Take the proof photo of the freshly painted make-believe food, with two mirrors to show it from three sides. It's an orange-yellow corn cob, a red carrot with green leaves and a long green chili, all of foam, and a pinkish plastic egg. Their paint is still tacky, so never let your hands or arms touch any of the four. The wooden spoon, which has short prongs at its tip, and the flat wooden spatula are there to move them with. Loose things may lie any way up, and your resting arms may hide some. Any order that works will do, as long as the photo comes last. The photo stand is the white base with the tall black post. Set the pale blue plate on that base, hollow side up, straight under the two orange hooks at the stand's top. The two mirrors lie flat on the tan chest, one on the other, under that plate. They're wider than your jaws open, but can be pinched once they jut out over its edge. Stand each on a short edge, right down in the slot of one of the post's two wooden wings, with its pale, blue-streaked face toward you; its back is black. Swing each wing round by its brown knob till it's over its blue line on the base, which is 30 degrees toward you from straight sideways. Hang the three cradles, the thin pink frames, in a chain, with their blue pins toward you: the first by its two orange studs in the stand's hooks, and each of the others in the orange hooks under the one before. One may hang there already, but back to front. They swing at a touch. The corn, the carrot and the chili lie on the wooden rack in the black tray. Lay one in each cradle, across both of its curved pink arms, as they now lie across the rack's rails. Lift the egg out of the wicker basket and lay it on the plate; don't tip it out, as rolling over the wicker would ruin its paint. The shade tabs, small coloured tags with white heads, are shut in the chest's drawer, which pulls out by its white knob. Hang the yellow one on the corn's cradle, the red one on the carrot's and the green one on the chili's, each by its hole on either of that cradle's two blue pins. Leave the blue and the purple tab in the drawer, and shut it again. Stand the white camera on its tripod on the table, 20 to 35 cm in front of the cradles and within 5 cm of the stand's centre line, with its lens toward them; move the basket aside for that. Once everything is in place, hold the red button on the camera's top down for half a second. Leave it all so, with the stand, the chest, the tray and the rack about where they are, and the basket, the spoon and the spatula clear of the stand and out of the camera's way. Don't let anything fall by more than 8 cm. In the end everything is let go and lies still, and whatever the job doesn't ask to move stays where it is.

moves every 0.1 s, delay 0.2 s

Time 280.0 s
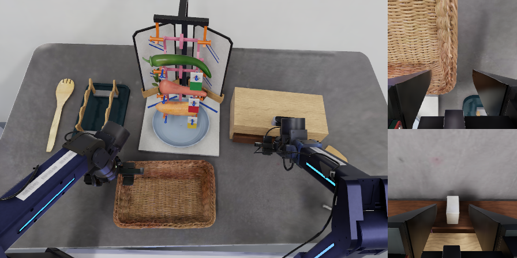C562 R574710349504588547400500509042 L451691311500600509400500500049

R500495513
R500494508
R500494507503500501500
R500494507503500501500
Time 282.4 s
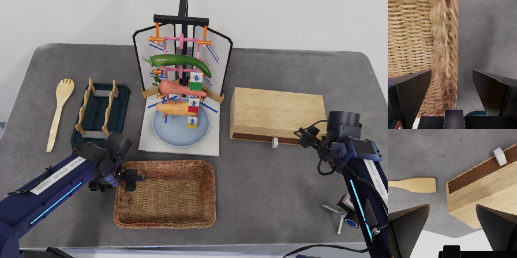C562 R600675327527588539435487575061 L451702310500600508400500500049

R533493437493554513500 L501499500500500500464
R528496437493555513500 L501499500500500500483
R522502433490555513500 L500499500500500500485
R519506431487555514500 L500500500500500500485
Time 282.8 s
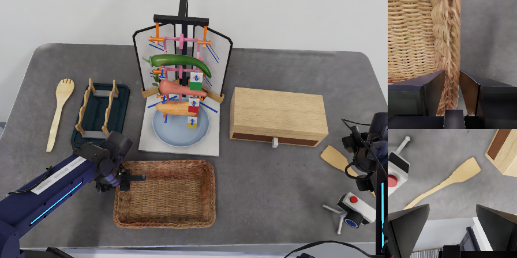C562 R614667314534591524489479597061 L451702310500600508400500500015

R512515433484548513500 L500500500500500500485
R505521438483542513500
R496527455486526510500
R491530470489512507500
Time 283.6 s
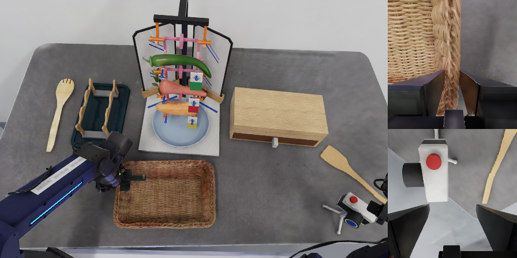C562 R625674291524597491564491576061 L452702310500600508400500500015

R489506482492501505500
R488506482491501505500
R490504485493501504500
R493503490495501503500
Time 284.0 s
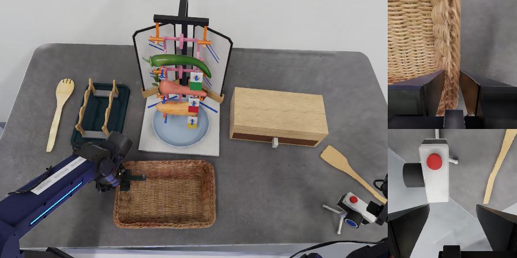C562 R624675289522597488565494576061 L452702310500600508400500500015

R496501494497500502500
R498501497
R499501498
hold
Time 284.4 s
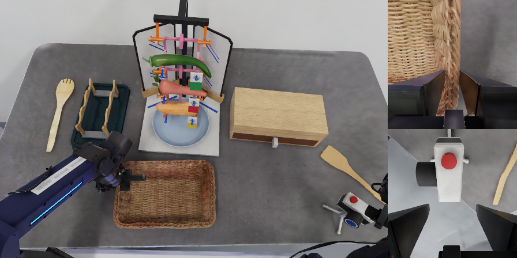C562 R622676287520597484565499576061 L452702310500600508400500500015

L499495500
L498491500
L484491502
L471494503
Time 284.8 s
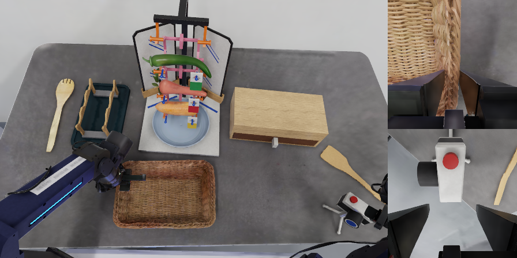C562 R622676286520597484565499576061 L451701310500600508400500499015

L460497503
L456500501
L451501501
L446501502500503500490
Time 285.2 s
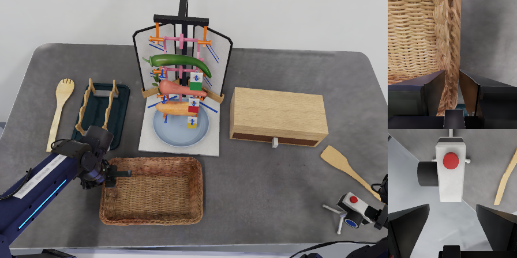C562 R622676286520597484566499576061 L438699312500600509400501497015

L444501503500504500490
L444501503500504501490
L444500505500504501490
L444500506500504501490
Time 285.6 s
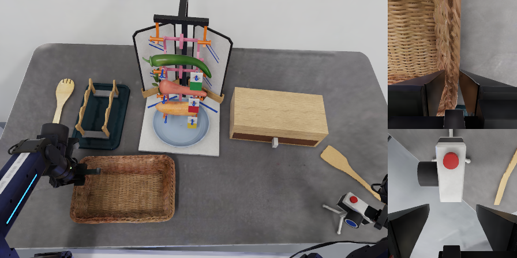C562 R622676286520597484566499576061 L416700313501600508400501496014

L444500505501504500490
L444500505501504500490
L448500505501504500490
L452500506501504500490
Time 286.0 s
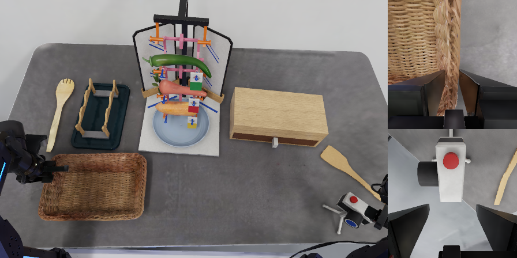C562 R622676286520597484566499576061 L395700314500600508400501497014

L456501505501503500490
L459501505
L473503503
L486506502
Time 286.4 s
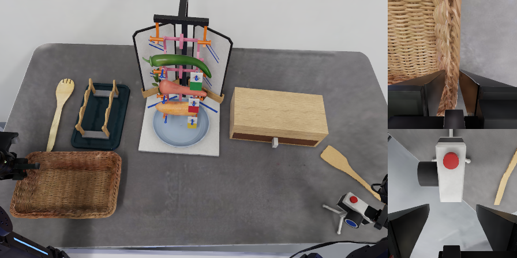C562 R622676286520597484566499576061 L379700316501600508400501498014

L496505503
L497502503
L497501502
L497501502
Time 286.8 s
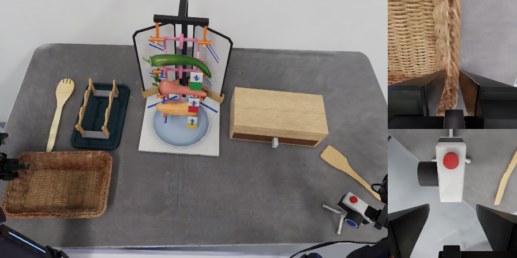C562 R622676286520597484566499576061 L374701316502600508400502498014

L497501502
L497501502
L497500502
L497500501
L498500501
hold
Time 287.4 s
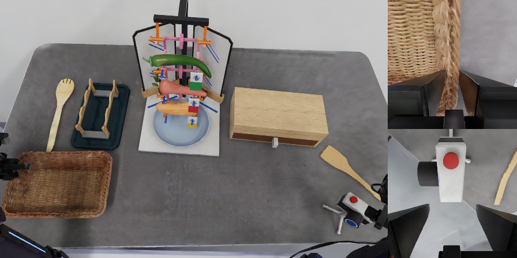C562 R622676286520597484566499576061 L374701316502600509400502499014

hold
hold
L499500500500500501532
L499500500500500501532
L502500500500500498525
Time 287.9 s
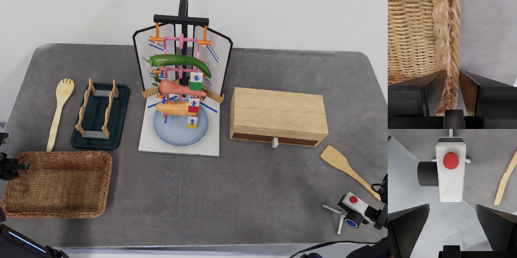C562 R622676286520597484566499576061 L373701317500600509400500500020

L507500499500499496507
L507500500500499496500
L505501500500499497500
L504500500
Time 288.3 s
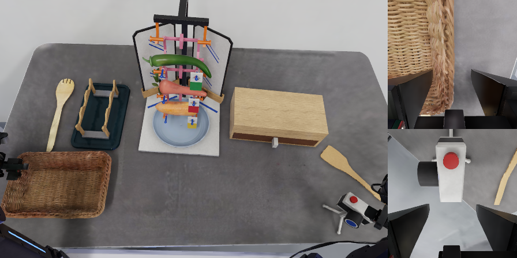C562 R622676286520597484566499576061 L372701317499600508400499500045

R500500501506500506500 L502489500
R499500501511500512500 L501478500
R498499504514499515500 L504465500502500501500
R496499505514498515500 L508459500503500501500
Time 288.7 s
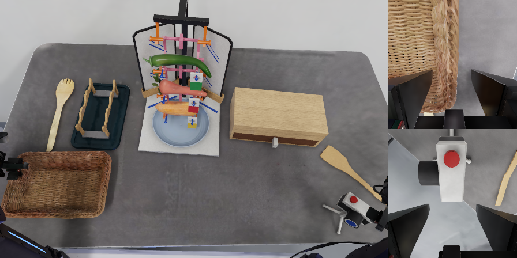C562 R623676285513598489567500574061 L373698317500600508400500500046

R497500505509498510500 L523455503509500504500
R497500505505498505500 L535456506515499507500
R498499504 L545458505521499508500
R499499503 L547460504524498508500
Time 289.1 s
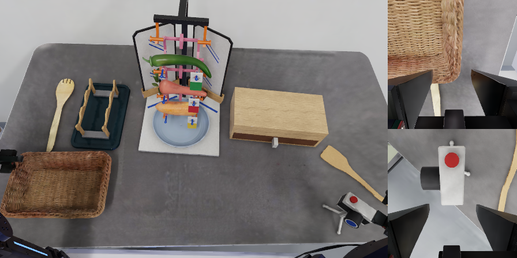C562 R622676286501600499566500575061 L378683318496598517400495500046

R499499503 L549462499528499506500
R499499503 L550463496531499504500
R500499502 L550466491533500500500
L550468488535501497500
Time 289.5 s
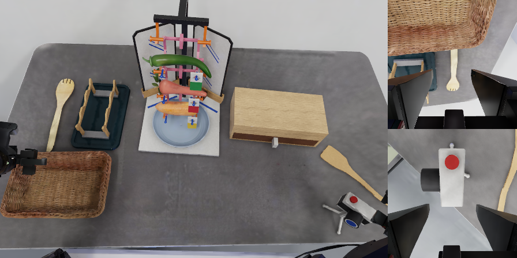C562 R622676286500600501565499576061 L400666316487585551401486497046

L545473485534503494500
L539476484533504491500
L529482488526503492500
L522485491520503493500
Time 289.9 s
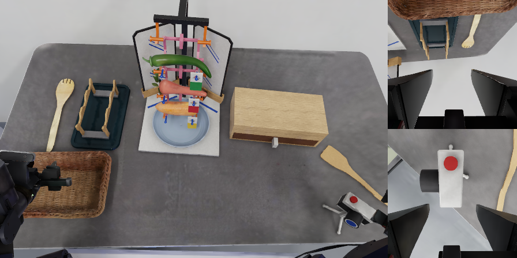C562 R622676287500600501565499576061 L418658309495557582400494498046

L509489496511500496500
L500492500506498499500
L496495502503497501500
L496496501503498501500
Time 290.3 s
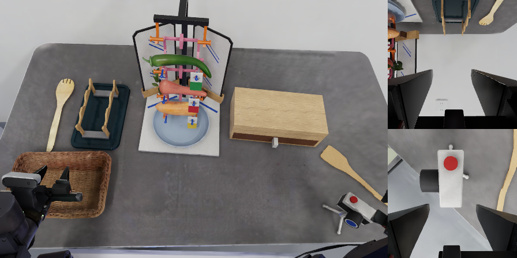C562 R622676287500600501565499576061 L425655307502544590400501502046

L496496501503498501500
L497496501503499501500
L498496501
L499498500
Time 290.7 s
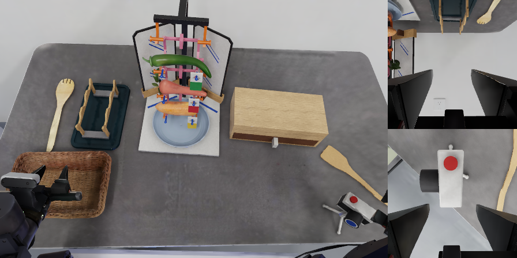C562 R622676287500600501565499576061 L424654307500543591400501500046

hold
hold
hold
hold
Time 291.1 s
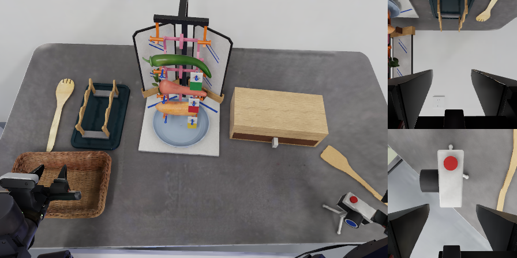C562 R622676287500600501565499576061 L424654307500542591400500500046

R499508501
R499516501
R499520501
R500519502
R500519502500501498500
R500519502
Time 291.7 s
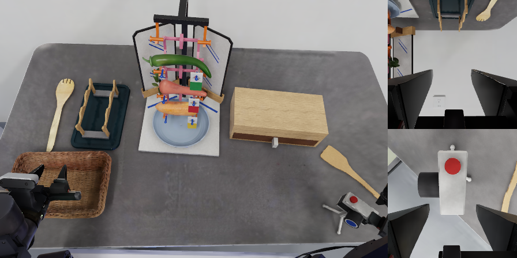C562 R621683287499600500565500576061 L424654307500542591400500500046

R501511501
R502504501
hold
hold
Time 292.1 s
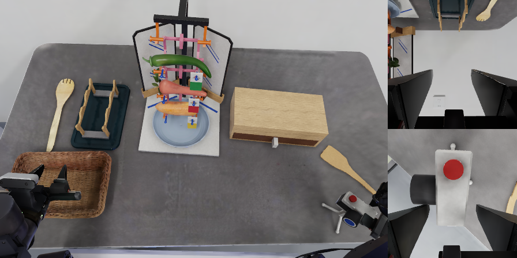C562 R621687287500600501565499576061 L424654307500542591400500500046

R500501500500500500460
R500501500500500500460
R500500500500500500460
R500500500500500500467
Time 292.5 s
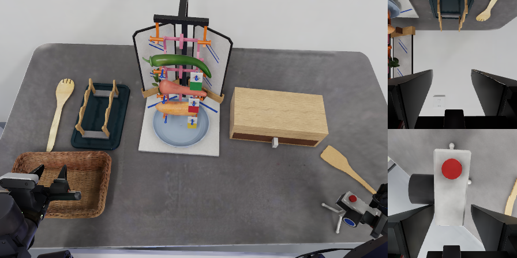C562 R622687287501600501565499576034 L424654307500542591400500500046

R500500500500500500467
R500500500500500500467
hold
hold
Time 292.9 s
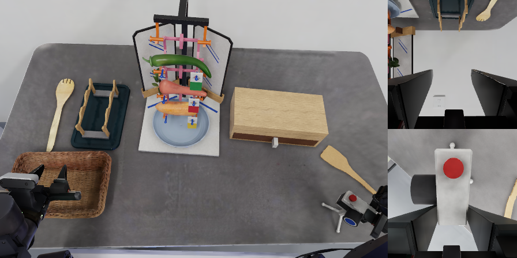C562 R622687287501600501565499576034 L424654307500542591400500500046

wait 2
R500488500
R500476500
R487473505499490501490
R474477510498479503490
R455488515496463505490
R446496518496454505490
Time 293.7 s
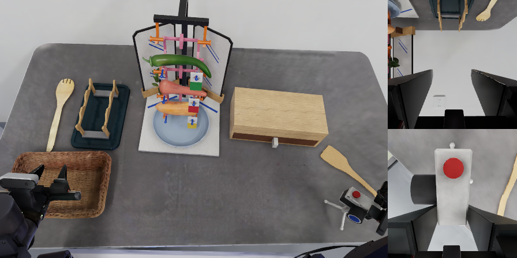C562 R619680289501600500560499580034 L424654307500542591400500500046

R441500515495448506490
R443501510495448506490
R444500506495447505490
R445500503496447505490
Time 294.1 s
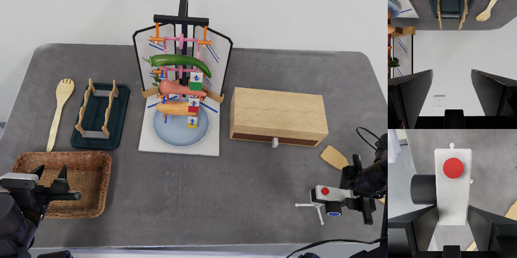C562 R600679296496600494505506600034 L424654307500542591400500500046

R446499500496447505490
R448499498496448505490
R448498497496447505490
R448497498497447505490
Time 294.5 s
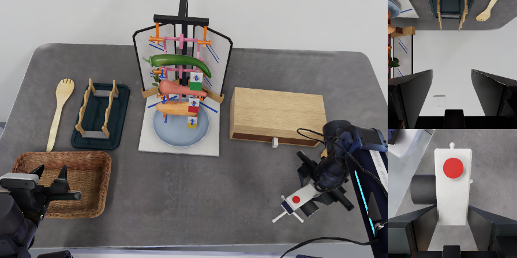C562 R578680299496599487441509580034 L424654307500542591400500500046

R446496497498447505490
R445496496498447505490
R442495496498447505490
R440495497499447505490
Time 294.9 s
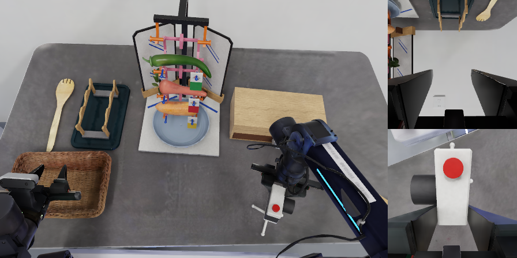C562 R554679299502599483401505515034 L424654307500542591400500500046

R436494497500448506490
R434494497500448506490
R432494496501450506490
R432494496502452506490
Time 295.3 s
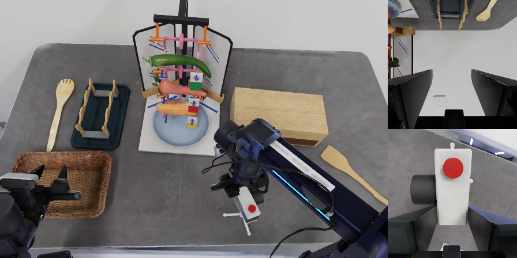C562 R529678298506599486413498450034 L424654307500542591400500500046

R431495495503454506490
R431496495504455506490
R437497495504458505490
R443498495505461505490
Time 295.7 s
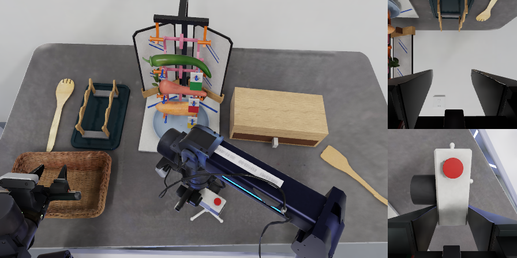C562 R504676297504600493450496413034 L424654307500542591400500500046

R463510496503473503490
R479521498502484501490
R491524501501493501490
R495522502501497501490
